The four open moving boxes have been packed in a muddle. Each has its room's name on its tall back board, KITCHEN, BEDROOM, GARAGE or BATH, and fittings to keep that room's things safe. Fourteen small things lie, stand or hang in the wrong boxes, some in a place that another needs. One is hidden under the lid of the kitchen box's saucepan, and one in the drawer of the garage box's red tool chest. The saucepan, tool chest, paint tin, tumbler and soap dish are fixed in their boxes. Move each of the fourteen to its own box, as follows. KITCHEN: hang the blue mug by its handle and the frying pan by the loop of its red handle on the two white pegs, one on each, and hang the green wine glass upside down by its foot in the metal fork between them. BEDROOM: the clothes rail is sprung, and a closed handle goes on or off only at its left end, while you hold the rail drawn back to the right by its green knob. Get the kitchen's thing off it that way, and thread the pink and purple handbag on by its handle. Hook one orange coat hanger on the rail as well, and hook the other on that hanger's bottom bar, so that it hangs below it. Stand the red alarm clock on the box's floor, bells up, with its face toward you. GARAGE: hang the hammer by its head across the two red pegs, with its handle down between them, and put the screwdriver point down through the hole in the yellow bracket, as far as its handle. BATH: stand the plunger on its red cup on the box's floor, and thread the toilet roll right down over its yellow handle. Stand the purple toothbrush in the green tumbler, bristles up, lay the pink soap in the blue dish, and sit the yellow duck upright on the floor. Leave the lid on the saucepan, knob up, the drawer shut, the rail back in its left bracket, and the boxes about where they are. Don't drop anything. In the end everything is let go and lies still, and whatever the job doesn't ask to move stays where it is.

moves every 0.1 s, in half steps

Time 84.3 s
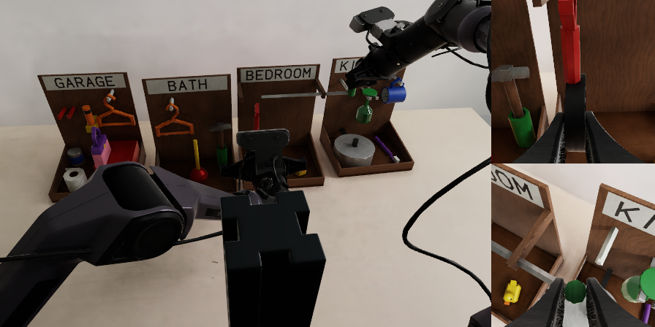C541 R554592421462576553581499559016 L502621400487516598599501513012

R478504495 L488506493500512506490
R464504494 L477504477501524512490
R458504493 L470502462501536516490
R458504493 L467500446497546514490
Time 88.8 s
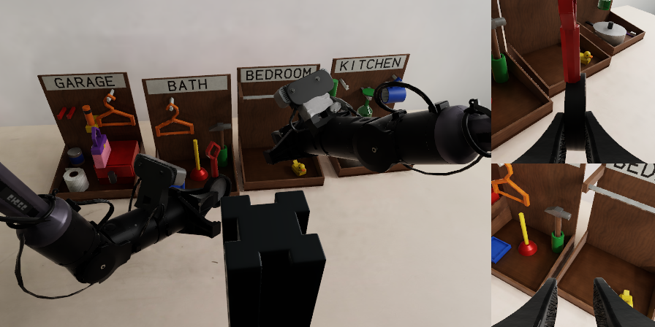C541 R514594378454550574581490558026 L482617362560530575580486442012

R405530412506462538500
R393546393497454548500
R410536406491458544500
R431520421492466536500
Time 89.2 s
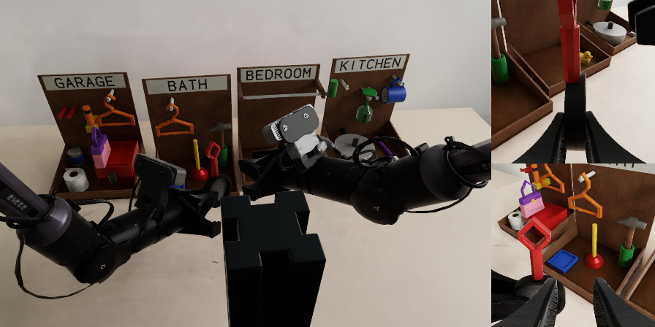C541 R499598364430535562568507573026 L482617362560530575580486442012

R461508453495480522500
R481508477495490510500
R495514490496494502500
R499520492494496498500
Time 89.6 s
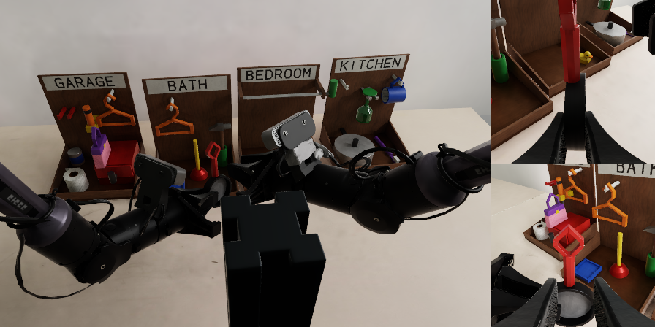C541 R495597361424529558563512577026 L482617362560530575580486442012

R499520492496496498500
R500520494
R502516496
R502510498
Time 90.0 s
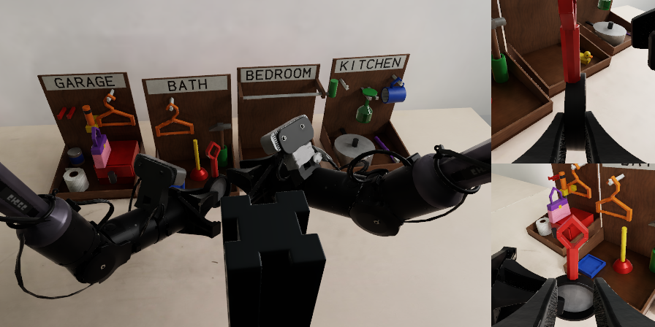C541 R495599360423530556562513578026 L482617362560530575580486442012

R502504500
hold
hold
R483498515500504498500
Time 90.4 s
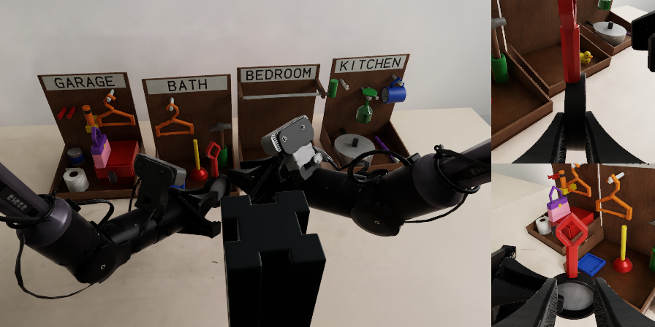C541 R495599360423531556562513577026 L482617362560530575580486442012

R466494530502506498500
R451498541502506498500
R447504543
R458514531498504498500
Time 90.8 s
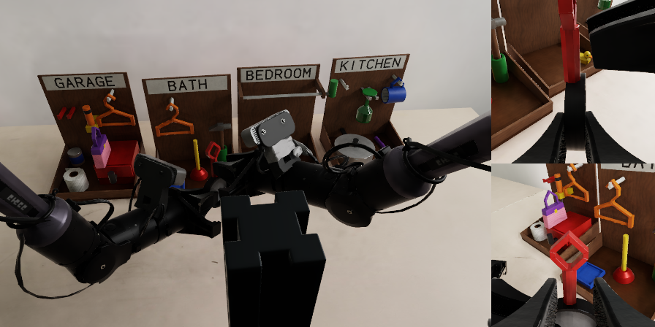C541 R488600366425531558564512576026 L482617362560530575580486442012

R469518518
R482512507498500498500
R490504499
R492496499
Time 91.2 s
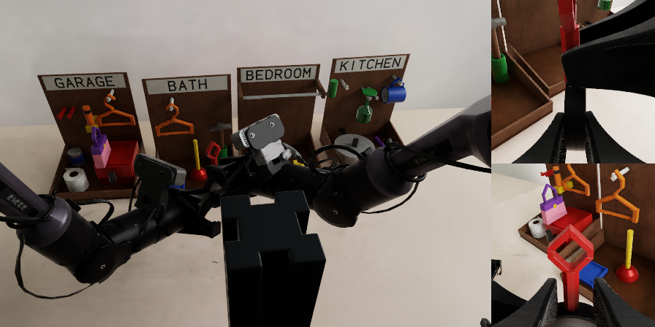C541 R486603367425532558564513576026 L482617362560530575580486442012

R494494500
R494494500500498500474
R494494500500498500474
R494494502500500500487
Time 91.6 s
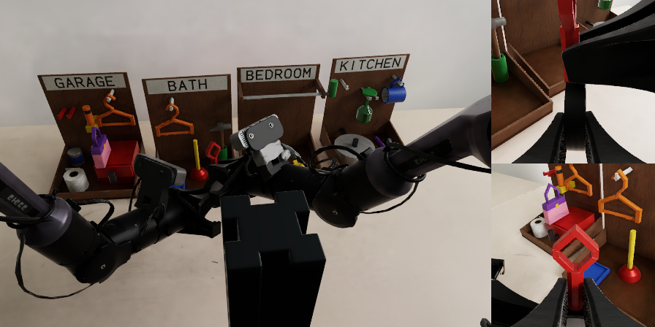C541 R486603366425532557563513576011 L482617362559530575580486442013

R498494504500500500490
R498494504500500500490
R498496502500500500490
R498496502
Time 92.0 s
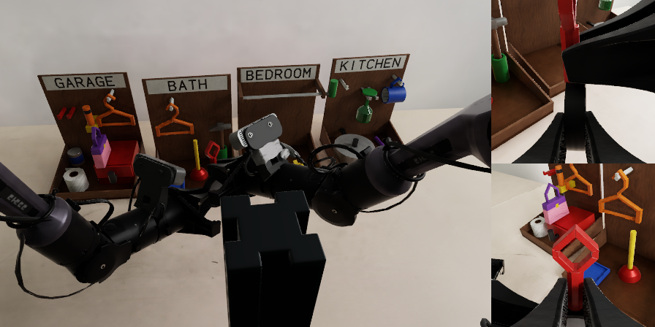C541 R485603366425533557563513576011 L482617362559530575580485442012

R500496502
R500496500
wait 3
L500500500500502502514
L500500500500502502514
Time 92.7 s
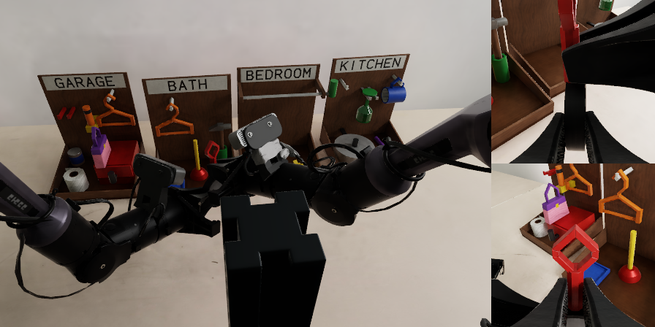C541 R485603367425533557563513576011 L482617362559530575580485442019

L500500500500502502511
hold
hold
hold
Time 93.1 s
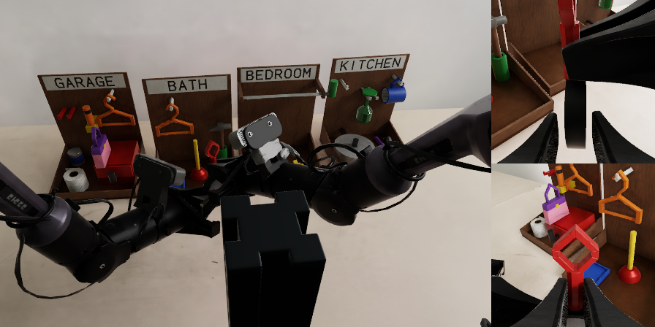C541 R485603367425533557563513576011 L482617362559531574580486442025

hold
hold
L496494496
L493494492
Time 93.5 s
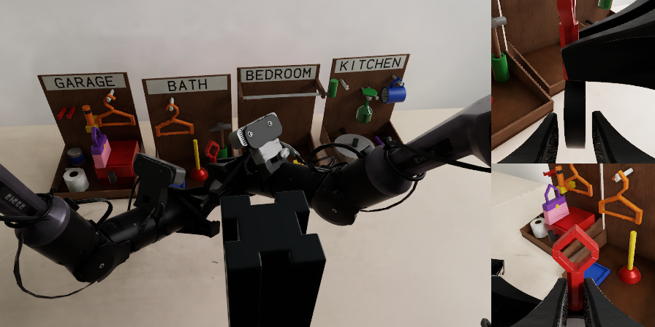C541 R485603367425533557563513576011 L481617362560530574580486442025

L478490475
L463490456
L437486448498494504500
L417480451499488508500
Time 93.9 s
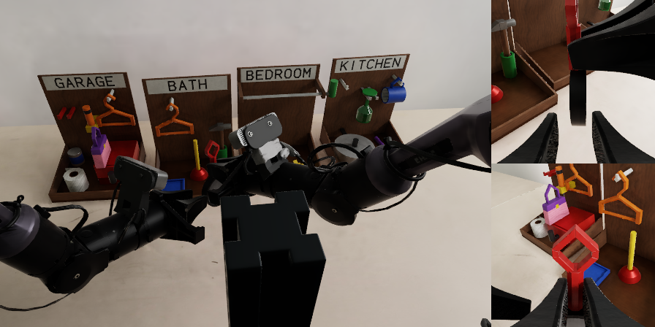C541 R485603367425533557563513576011 L475613356558530575581487443025

L384480465497476510500
L361484477497466514500
L345484486495456512500
L343486486497452512500
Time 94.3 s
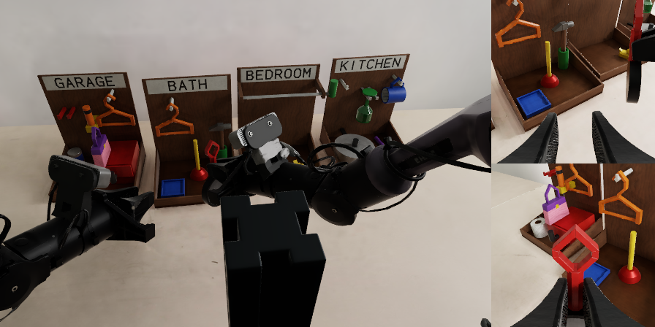C541 R485603367425533557563513576011 L452607352541532585591492459025

R523494514504508502490 L343486486497448510500
R548488525506514504490 L343486484497446510500
R585492552506526502490 L347486484497446510500
R610500571506532500490 L351486482495446510500
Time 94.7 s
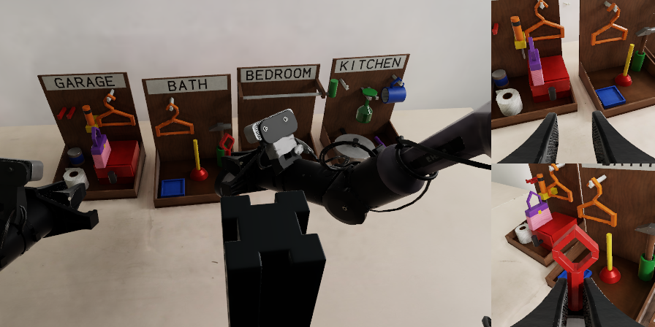C541 R494601372430531564570513571011 L426602350511532594599498488025

R621496584508538499490 L383490484496456506500
R625488588512538499490 L413492486496466502500
R627488586512540499490 L452496493498482500500
R631490583512540499490 L478496499500492500500
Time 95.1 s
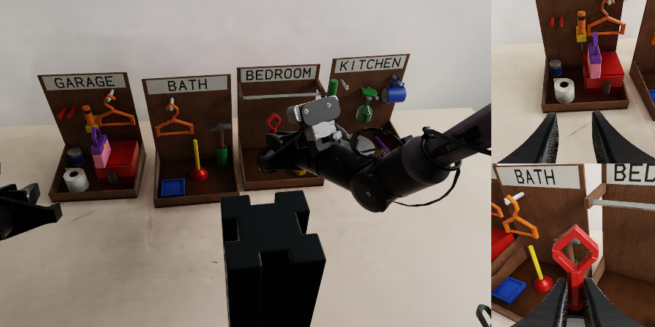C541 R514600386446527580584509554011 L412601347493534594600501507025

R631494583510538497490 L496498502
R631498583510538497490
R629500586510538495490
R629498588512536495490
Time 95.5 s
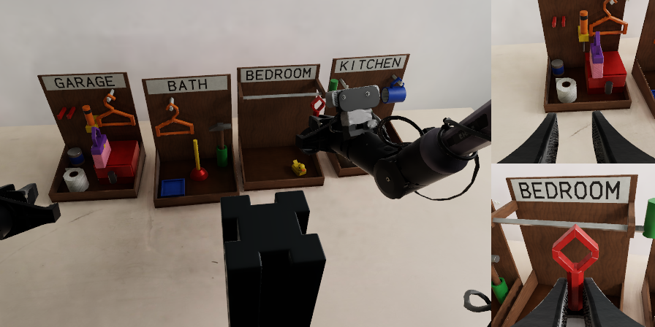C541 R535599399465524591594506535011 L412601347493534594600501507025

R624500592514534495490
R622504596514534495490
R594522602510526495490
R567538605508520493490
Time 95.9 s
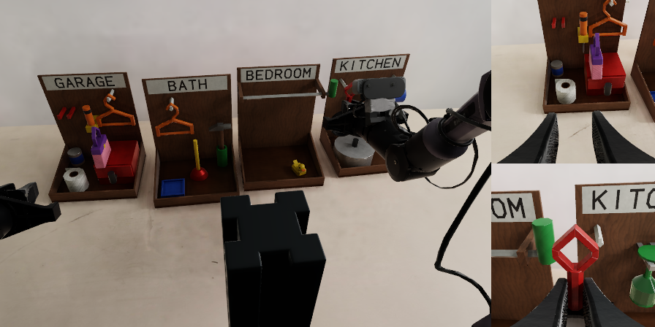C541 R553601415482519597598502518011 L412601347493534594600500507025

R536546589505512492490
R520546569502506494490
R510528539
R507514518
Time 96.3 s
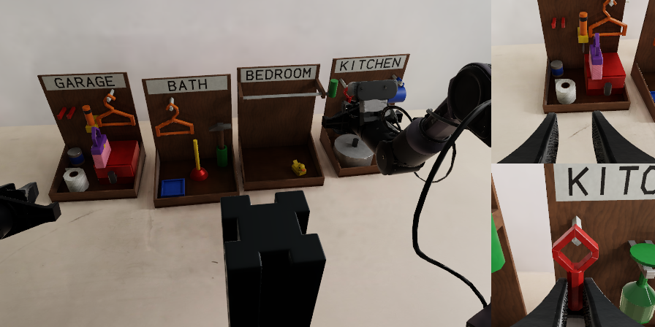C541 R555608425486519597599500515011 L412601348493534594600501507025

R507504508
R508502506
R508502506
R506504504
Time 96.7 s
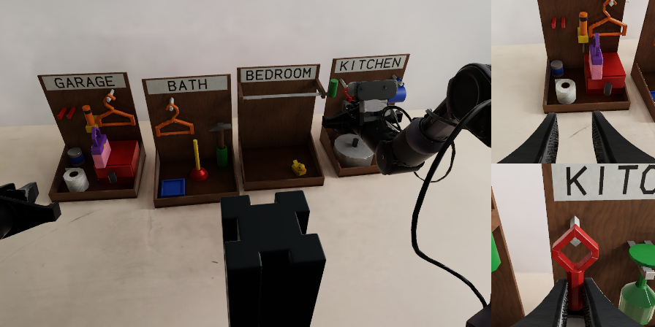C541 R556608425486519597599500514011 L412601348493534594600501507025

R506502502
hold
hold
hold
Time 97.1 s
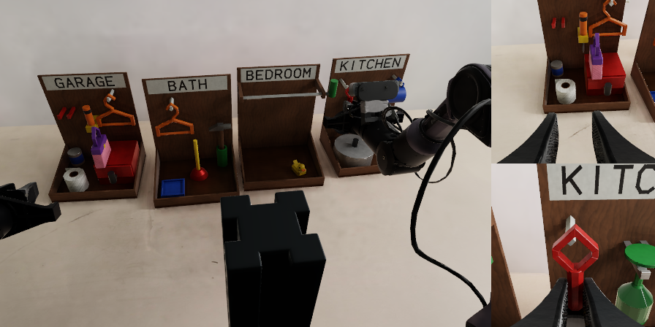C541 R557608425487518597599499514011 L412601348493534594600501507025

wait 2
R496502504 L511512517496502498507
R493504510498498500490 L522524533490506495507
R491502511 L532548564484506493500
R491500513500498500490 L539570583478506493500
